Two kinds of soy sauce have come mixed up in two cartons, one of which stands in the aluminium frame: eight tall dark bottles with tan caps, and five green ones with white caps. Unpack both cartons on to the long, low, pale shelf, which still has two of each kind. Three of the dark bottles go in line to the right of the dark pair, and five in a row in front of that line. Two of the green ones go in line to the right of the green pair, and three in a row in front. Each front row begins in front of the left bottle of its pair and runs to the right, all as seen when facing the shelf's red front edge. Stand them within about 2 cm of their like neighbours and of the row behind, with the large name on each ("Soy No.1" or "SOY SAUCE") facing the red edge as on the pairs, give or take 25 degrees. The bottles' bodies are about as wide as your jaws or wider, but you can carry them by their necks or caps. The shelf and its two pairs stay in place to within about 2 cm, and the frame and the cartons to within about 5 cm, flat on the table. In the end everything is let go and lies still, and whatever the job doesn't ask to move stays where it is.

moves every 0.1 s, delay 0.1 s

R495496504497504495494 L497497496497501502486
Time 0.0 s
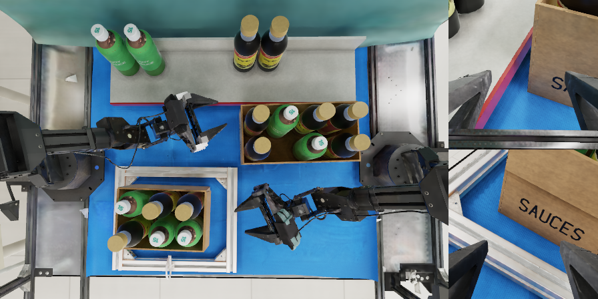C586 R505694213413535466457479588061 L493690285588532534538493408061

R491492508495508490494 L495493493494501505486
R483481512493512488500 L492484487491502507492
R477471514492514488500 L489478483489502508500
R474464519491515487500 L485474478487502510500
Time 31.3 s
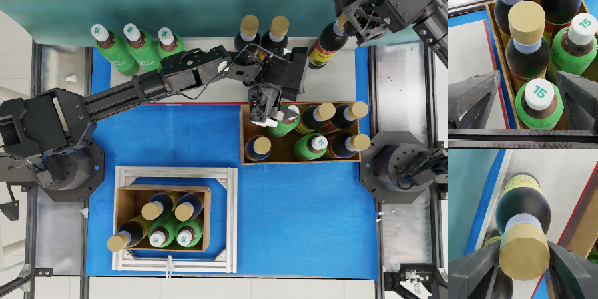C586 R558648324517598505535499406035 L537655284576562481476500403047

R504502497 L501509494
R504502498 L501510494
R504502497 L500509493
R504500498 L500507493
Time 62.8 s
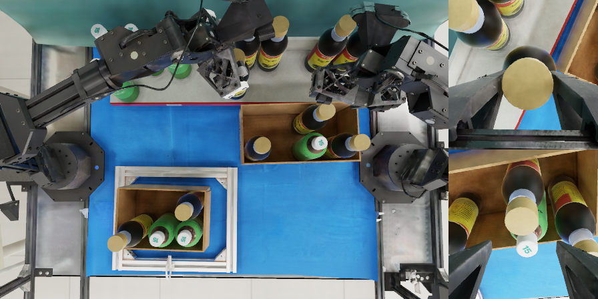C586 R553646282500600500599500487054 L503644304542588521543501410035

R498511493500486499500 L512503506
R498510494500489499500 L510501503500498499490
R499510495500493500500 L508500501
R500511496500497500500 L506500500
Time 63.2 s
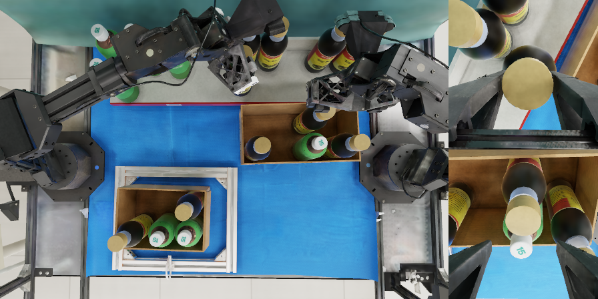C586 R552649281500600500600500501054 L507646306541588522546501411035

R500511497 L506500499
R500510497 L506500499501499499490
R500511497 L507499499
R501508496 L506498498
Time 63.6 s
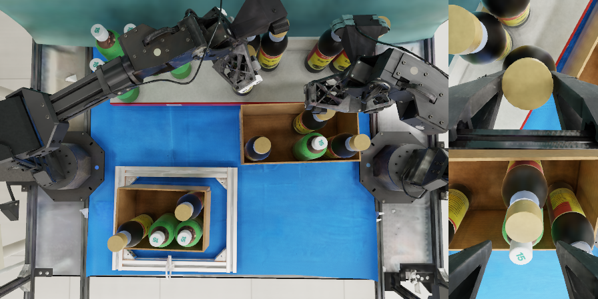C586 R552652281500600500600500502054 L508648308540589523548501412035

R501505496 L504496496
R501502496 L503495495
R500502497 L503494495
R500502497 L503494495
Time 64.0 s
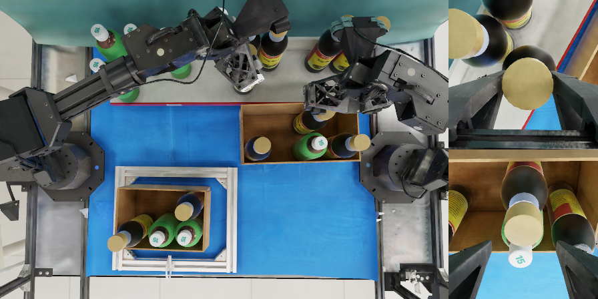C586 R552653281500600500600500502054 L509649308540589523549501413035

R500501497 L502495495
R500501498 L502495496
L501495497
L500495498
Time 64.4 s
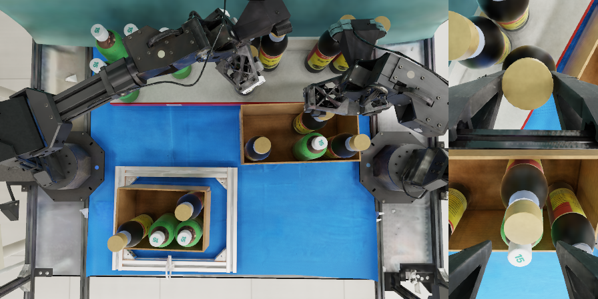C586 R552653280500600500600500503054 L510649307541588523548501412035

L499496500
L499497500
L499496500
L499496500
L499496500
L499497500
L499496500
L499497500
L499498500
L499498500
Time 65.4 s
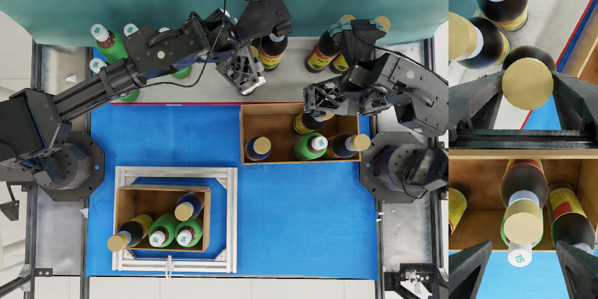C586 R552653280500600500600500503054 L510648307541588523548501412035

hold
hold
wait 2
R500510500 L499505500
R500520501 L499510500
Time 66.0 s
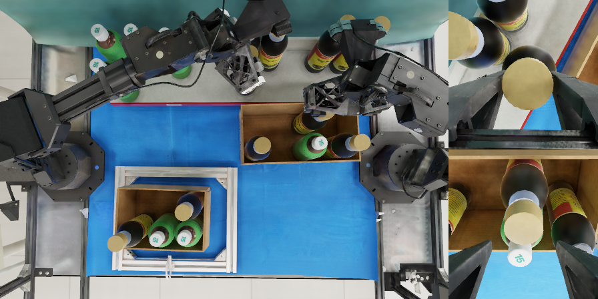C586 R552654280500600500600500503054 L510647307542588523548501412035

R500526500 L499515500
R500526500 L498518500
R500521500 L499516500
R500515500 L499513500
